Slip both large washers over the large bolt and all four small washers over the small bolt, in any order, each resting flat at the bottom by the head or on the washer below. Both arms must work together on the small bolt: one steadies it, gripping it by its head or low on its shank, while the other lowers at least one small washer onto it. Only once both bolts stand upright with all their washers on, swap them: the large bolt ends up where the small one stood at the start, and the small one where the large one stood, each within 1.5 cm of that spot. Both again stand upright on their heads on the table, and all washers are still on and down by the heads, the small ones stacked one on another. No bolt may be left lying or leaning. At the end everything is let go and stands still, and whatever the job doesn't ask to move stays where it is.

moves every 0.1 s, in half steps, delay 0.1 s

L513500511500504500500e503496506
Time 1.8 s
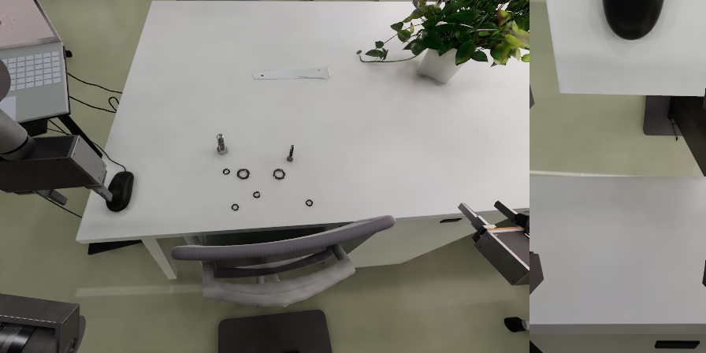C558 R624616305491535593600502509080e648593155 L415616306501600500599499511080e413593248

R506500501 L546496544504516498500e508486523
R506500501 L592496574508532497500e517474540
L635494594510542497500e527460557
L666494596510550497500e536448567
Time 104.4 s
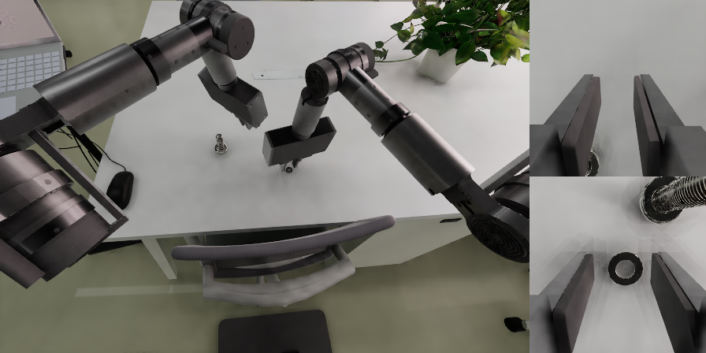C558 R523637342496599513594499534028e581569275 L495621365522595521574498433015e436551282

R502506502
R504506502
R504504502500498500500
R502504502502496500500
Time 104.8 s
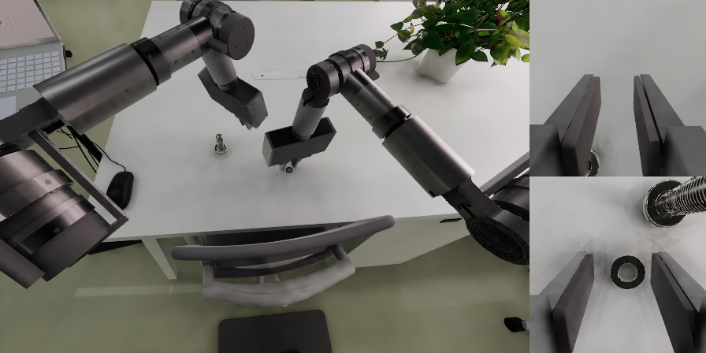C558 R523637343495599514594499535028e581570275 L495621365522595521574498433015e436551282

hold
hold
hold
hold
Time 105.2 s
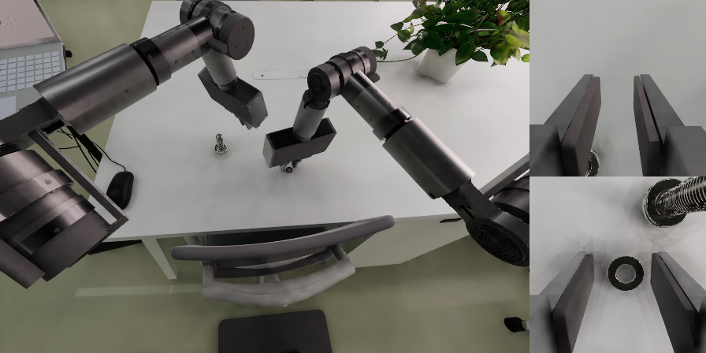C558 R523638343495599515593499536028e582571275 L495621365522595521574498433015e436551282

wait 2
R502504500500498502500
R502506502
R502506502502498500500
R500504500
R502504500
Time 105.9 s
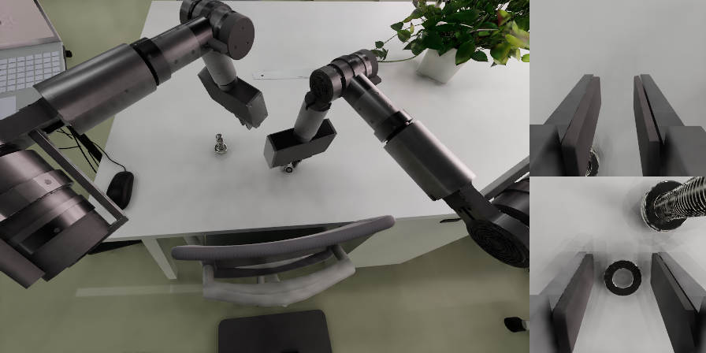C558 R523639343494599515593500537028e583572275 L495621365522595521574498433015e436551282

R500504500500498502500
hold
R502504500502498500500
hold
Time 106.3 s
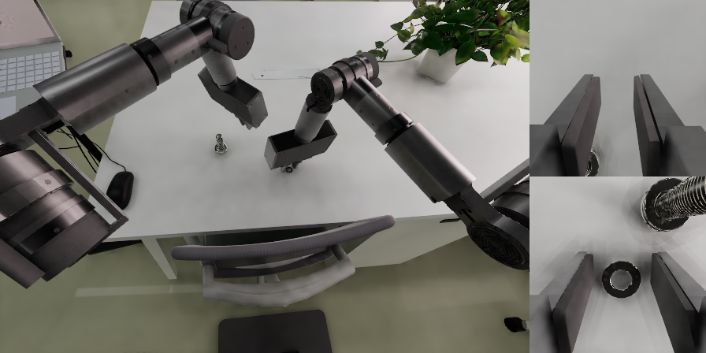C558 R523639343493599516592500539028e583573274 L495621365522595521574498433015e436551282

hold
R500502498500498500486
R500502498500498500486
hold
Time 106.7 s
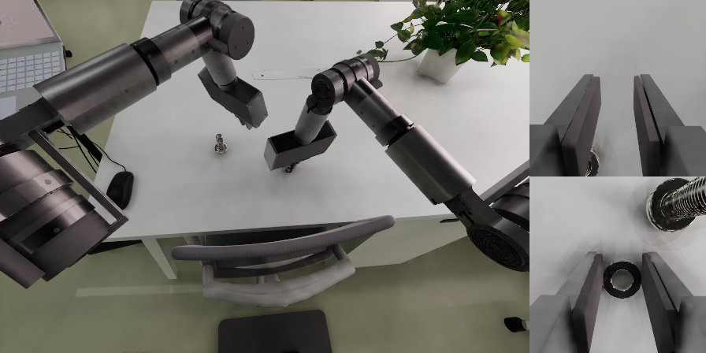C558 R523640343493598516592500540018e584573274 L495621365522595521574498433015e436551282

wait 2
R500500500500500500506
hold
R500498500
R500486500
R500476502
R498472502
R498470502
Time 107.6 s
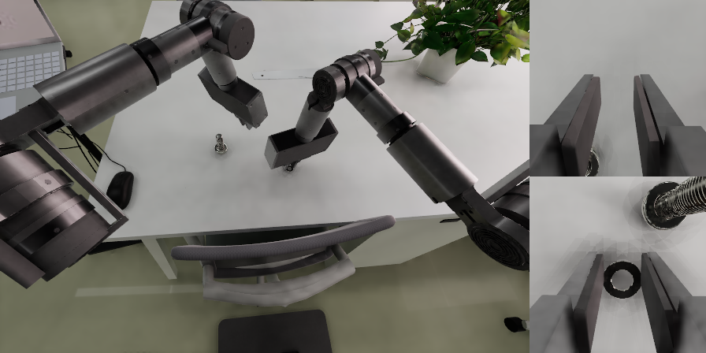C558 R523637343493598516592500540018e584573274 L495621365522595521574498433015e436551282

R500470500
R500470500
R498474502
R498474502
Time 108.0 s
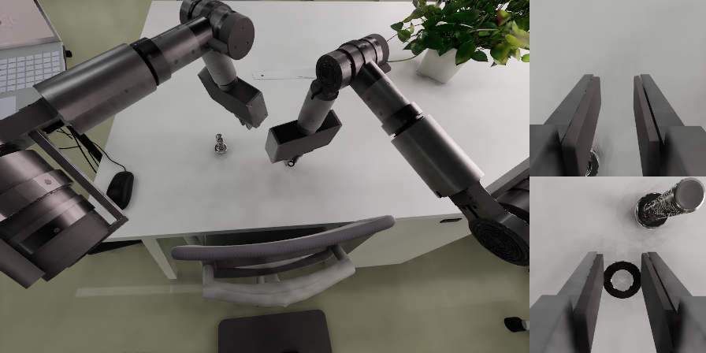C558 R524631343493598516592500540018e584572275 L495621365522595521574498433015e436551282

R498472500
R498470502
R498470502
R498470502
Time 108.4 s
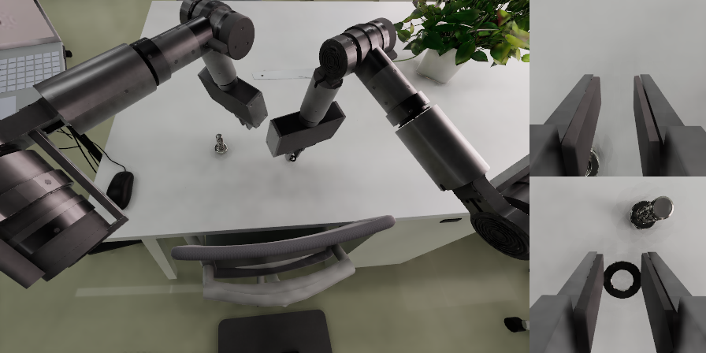C558 R524626343494598516592499540018e584570277 L495621365522595521574498433015e436551282

R500470500
R498472500
R498484502
R498494502
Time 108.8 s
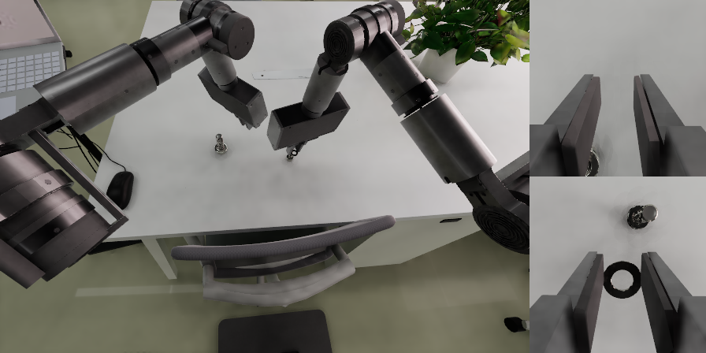C558 R524620343494598516592499540018e583568278 L495621365522595521574498433015e436551282

hold
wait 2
R500500504500496502500e500500500
R500502518500486502500e498492504
R499502530500474502500e495482508
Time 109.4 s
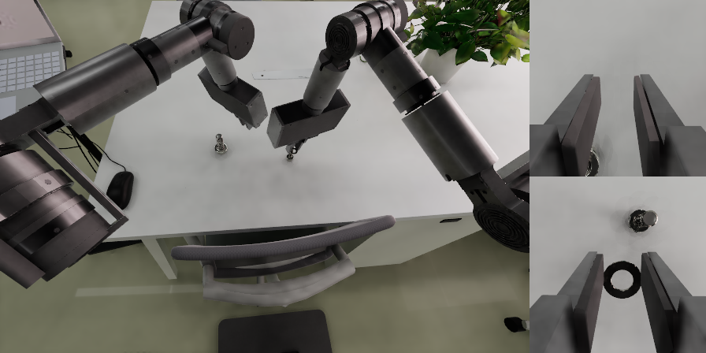C558 R524620344492598516590500543018e583567278 L495621365522595521574498433015e436551282

R499504536500468502500e495478510
R499504534502468502500e495478510
R498504526502472502500e495482508
R497504516500482502500e496486506
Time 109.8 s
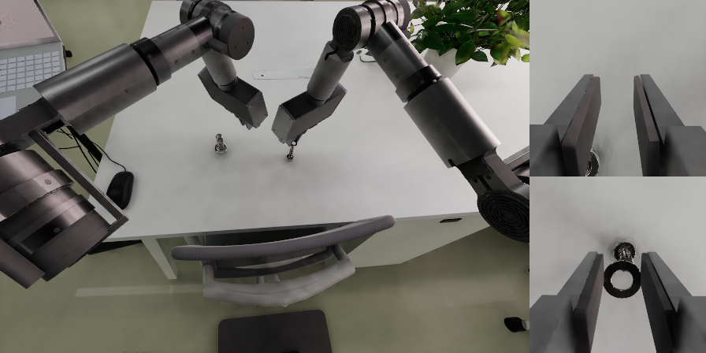C558 R524621352487598515577501563018e583564280 L495621365522595521574498433015e436551282

R498500506e498494502
hold
hold
hold
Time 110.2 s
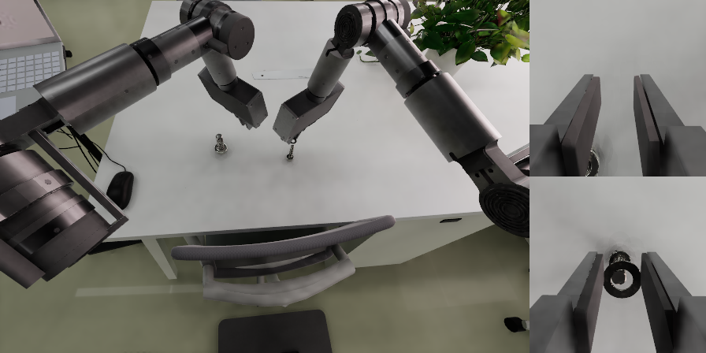C558 R524621353486598514574501567018e582562281 L495621365522595521574498433015e436551282

hold
R500502500
R502504500
R502506498
R502506498
R500506498502498500500
R500504500
R502504498500498502500
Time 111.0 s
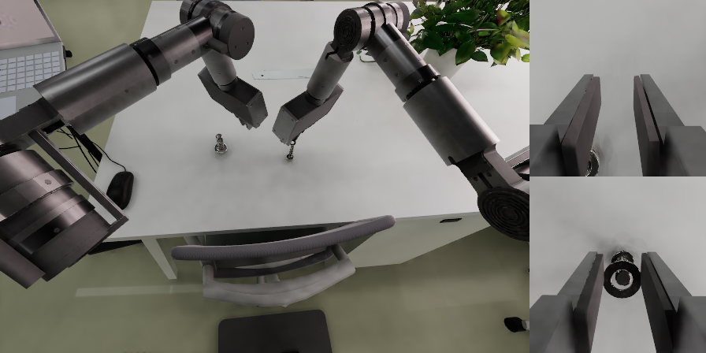C558 R523622353485598514573501568018e582563280 L495621365522595521574498433015e436551282

R502504500
R502506500502498500500
hold
hold
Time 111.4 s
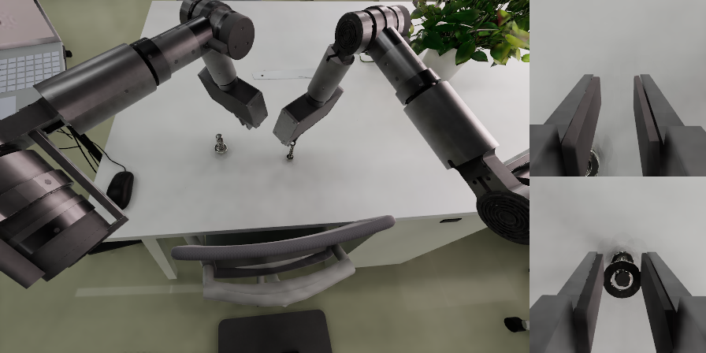C558 R523623353485598515572501569018e583565279 L495621365522595521574498433015e436551282

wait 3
R502502500
R502504498500498500500
R502504498502498502500
R502504500
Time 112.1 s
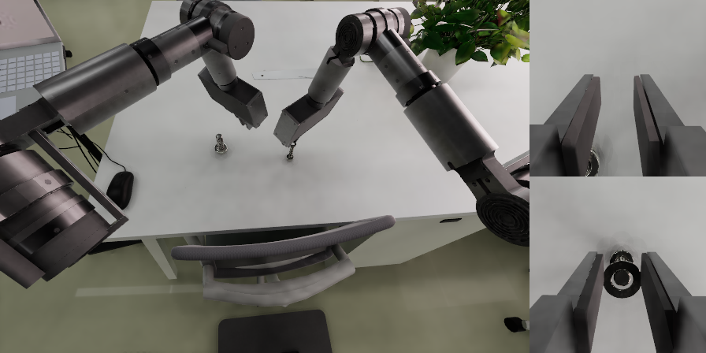C558 R523623352484598515572501570018e583565279 L495621365522595521574498433015e436551282

R502506500500498500500
R500504498
R500502498502498500500
R500502500
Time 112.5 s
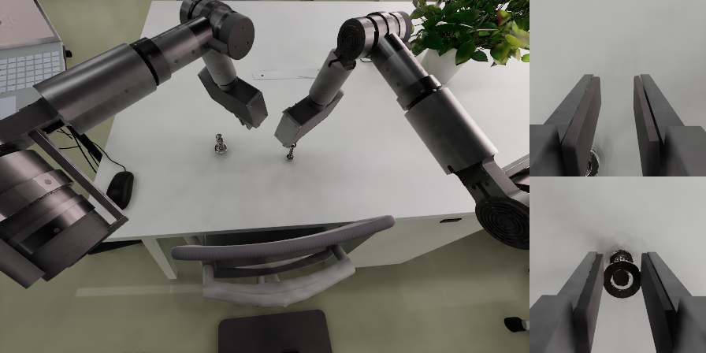C558 R524624352484597516571500571018e584567279 L495621365522595521574498433015e436551282

R502504500500498502500
R502504498
R502504498502498500500
R500504500
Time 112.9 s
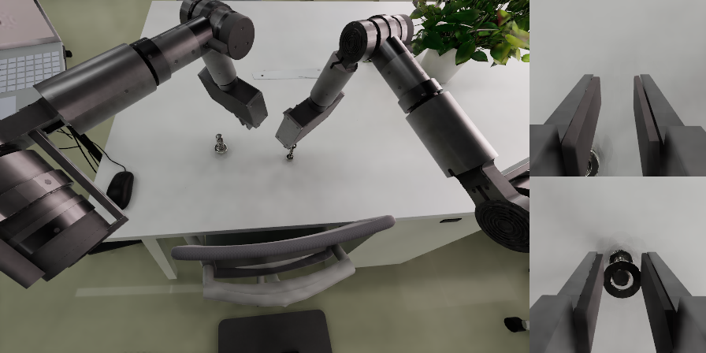C558 R524624352483597516570500572018e584568278 L495621365522595521574498433015e436551282

R500506500
R500504500500498500500
R500504500500496502500
hold
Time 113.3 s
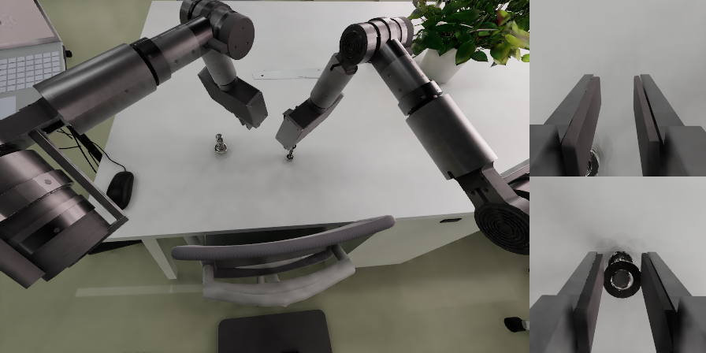C558 R524625352482597517568500573018e585569278 L495621365522595521574498433015e436551282

hold
hold
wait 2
R500510500502498500500
R498518500
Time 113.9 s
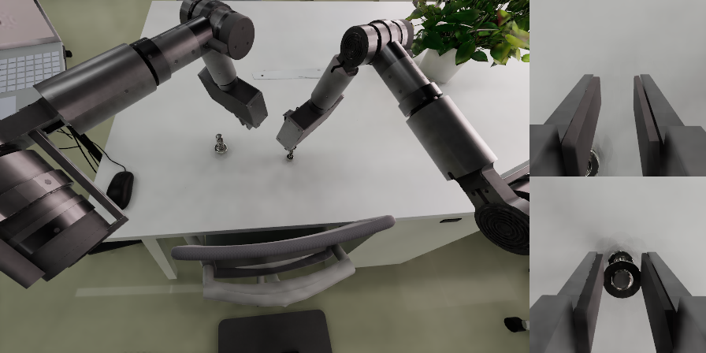C558 R524626352481597517568500573018e585569277 L495621365522595521574498433015e436551282

R500526498
R500528498500498500500
R500520498
R502516500500498500500
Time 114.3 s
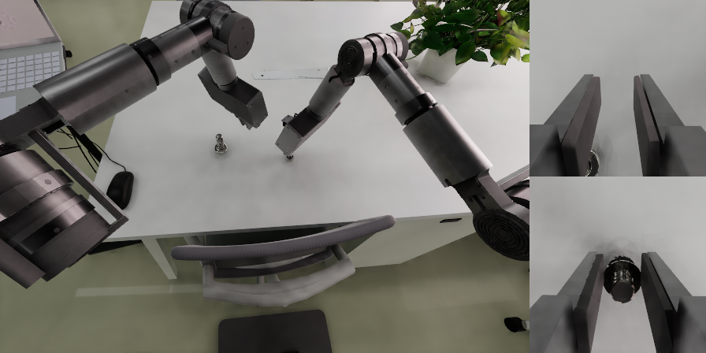C558 R524630352481597517567500574018e585571276 L495621365522595521574498433015e436551282

R502516500
R502512498502498500514
R500504500502500500510
hold
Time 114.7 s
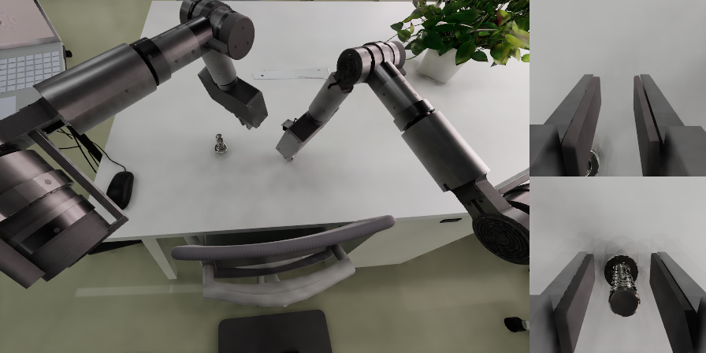C558 R524633352481596518566499575028e586573276 L495621365522595521574498433015e436551282

hold
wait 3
R500488498
R500476500
R500472502
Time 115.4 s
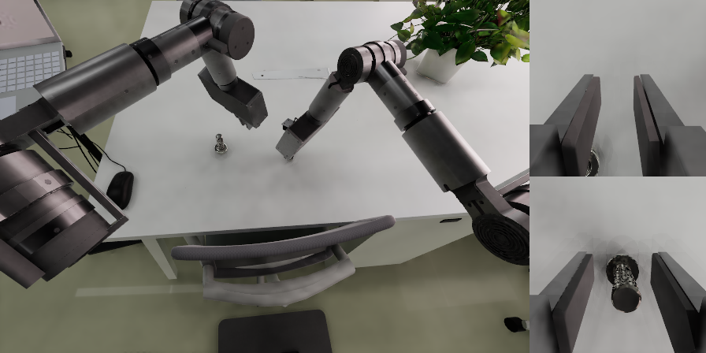C558 R524632352481596518566499575028e586573276 L495621365522595521574498433015e436551282

R500472502
R500472502
R500470500
R498470500
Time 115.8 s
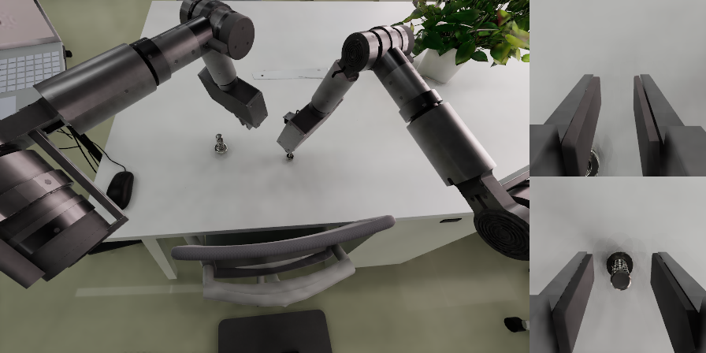C558 R524626352481596518566499575028e586571277 L495621365522595521574498433015e436551282

R498472502
R500484502e507492511
R500494502e507496509
R504500502
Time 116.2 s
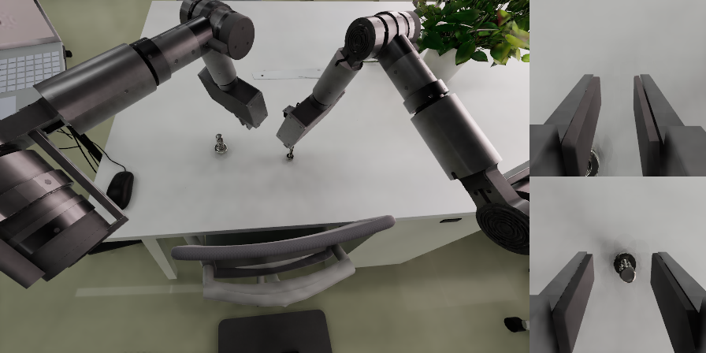C558 R523621352480596518566500575028e586570278 L495621365522595521574498433015e436551282

hold
hold
L488502497500504498500e484508499
L457502486502518496500e443526491
L422500475504530494500e399540481
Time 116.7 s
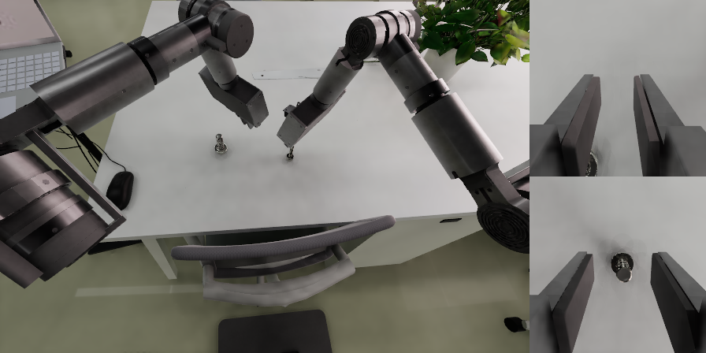C558 R523621352480596518566500575028e586570278 L494620365524595521571497429015e432553281

L399496465506534495500e378546470
L399494461508532497500e385540464
L428496470506522499500e420526471
L467502487502506500500e465510487
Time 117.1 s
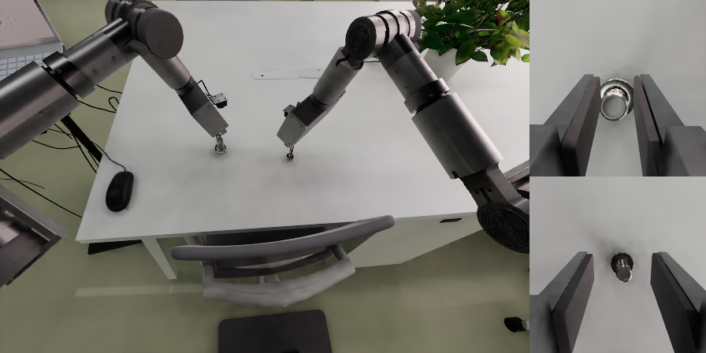C558 R523621352480596518566500575028e586570278 L476619358532593519551500414015e413560276

L492502497
hold
hold
hold
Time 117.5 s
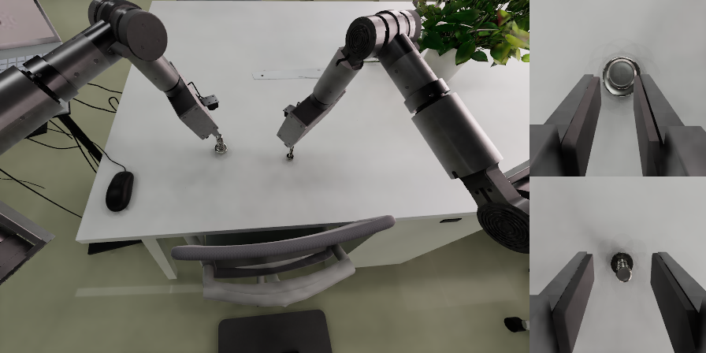C558 R523621352480596518566500575028e586570278 L474618357533593519550500414015e409561275

L500500500500500500522
L500500500500500500522
L500500500500500500505
hold
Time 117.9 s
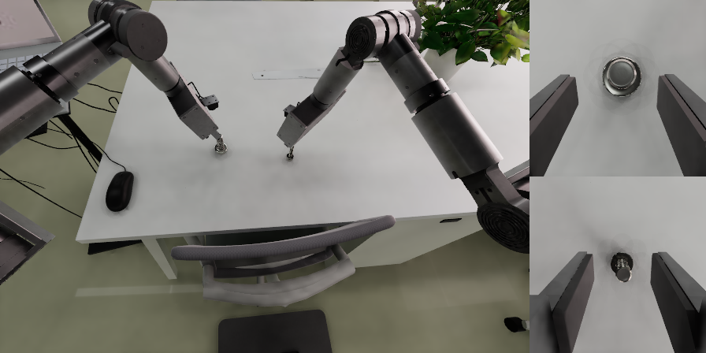C558 R523621352480596518566500575028e587570278 L474618357533593519550500414037e409561275

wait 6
R499500506502500504500e508506499
R501502516509500513500e525528492
R504502524518500524500e548558478
R512502521524502530500e567580464
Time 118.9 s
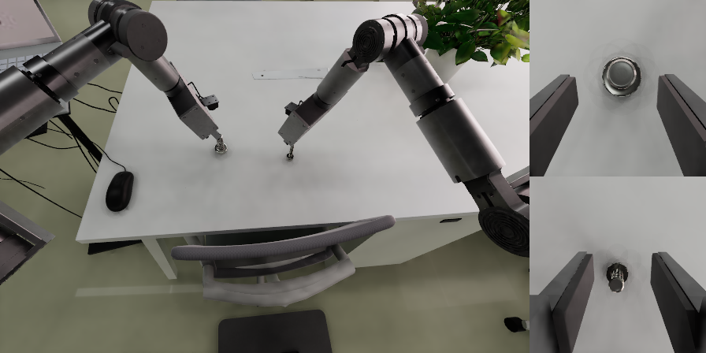C558 R523620355473593523566500575028e591574276 L474618357533593519550500414037e409561275

R523500510527502532500e581590449
R527494492527500532500e588590437
R528486472528498530500e588582431
R526484458524496524500e580570429
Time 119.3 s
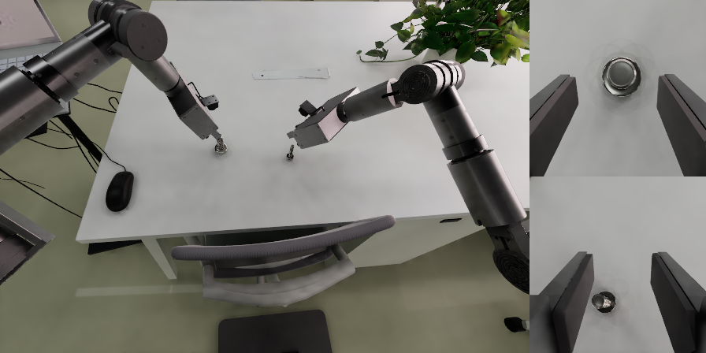C558 R525617356451576542566501575028e606591266 L474618357533593519550500414037e409561275

R522488454519496518500e563550439
R515492467511498509500e539530461
R509502485e515510485
R502504496
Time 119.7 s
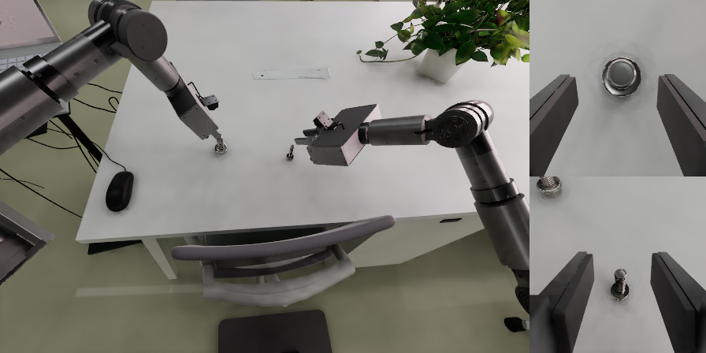C558 R528613349442565549564499577028e617600256 L474618357533593519550500414037e409561275

hold
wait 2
R498512502
R496524506
R494528503
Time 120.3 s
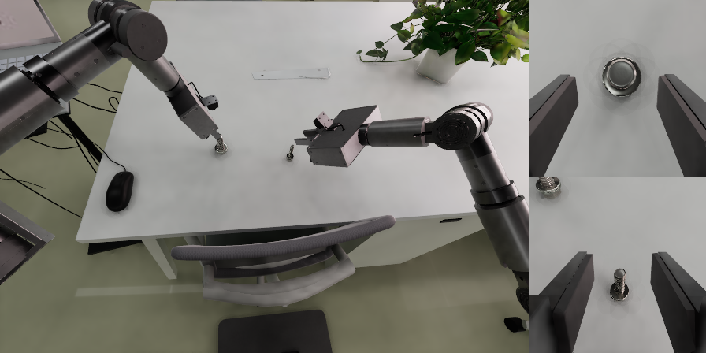C558 R528615349442564549564499577028e618601255 L474618357533593519550500414037e409561275

R494528501
R494528503
R496524504
R494522501 L502512500
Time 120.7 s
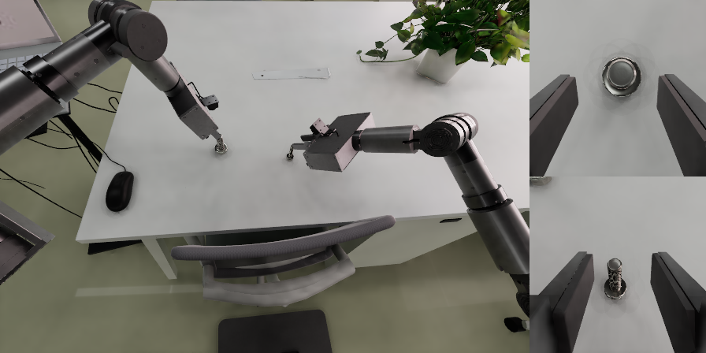C558 R528621350442565549564499577028e618602254 L474618357533593519550500414037e409561275

R494524501 L506524502
R494526501 L508528501
R494528503 L508528501
R494528503 L508528501
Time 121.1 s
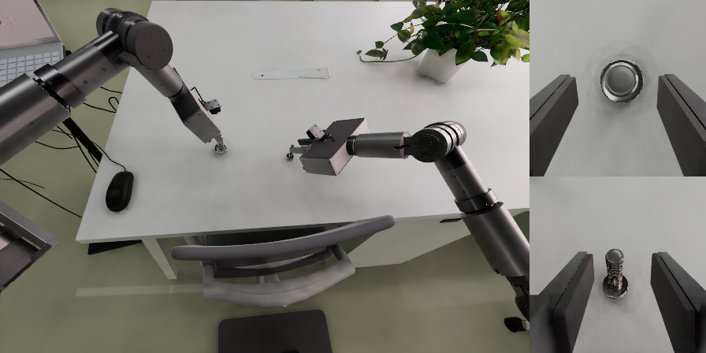C558 R527626351442565550564499577028e617602253 L475623357533593519551500414037e410562274

R494524501 L508524501
R492516503 L508520501
R489512507 L506518502
R490510505 L506514502
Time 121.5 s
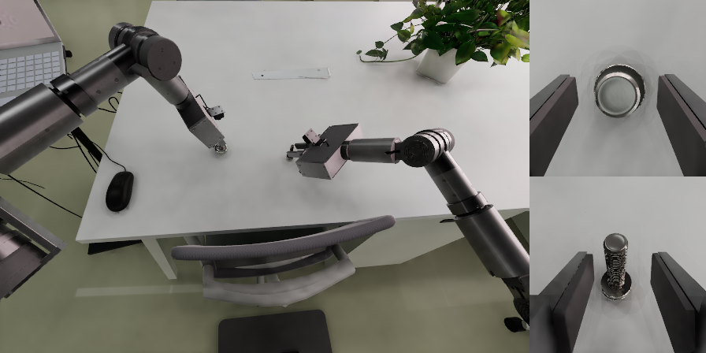C558 R525630352442565549564499577028e616602253 L476627358533593519551500414037e412564274

R492506505 L504510502
R496502504500498500478 L502506500500500500474
R498500500500498500478 L500500500500500500474
L500500500500500500492
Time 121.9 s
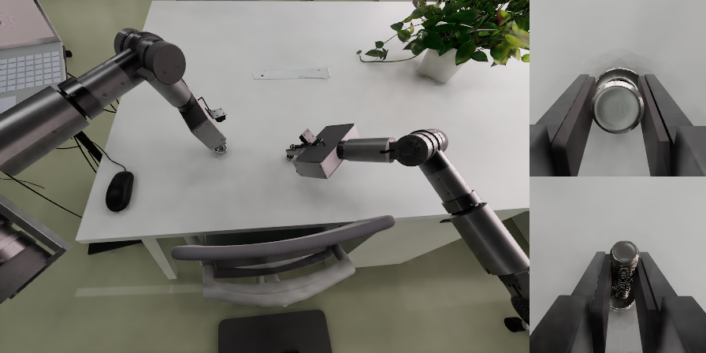C558 R524632353442565549564499577010e615602253 L477629358533593519551500414019e413564274

L500500500500500500494
L500500500500500500494
L500500500500500500494
R500488500 L500488500500500500504
R500476500 L500476500
R500470502 L500472502
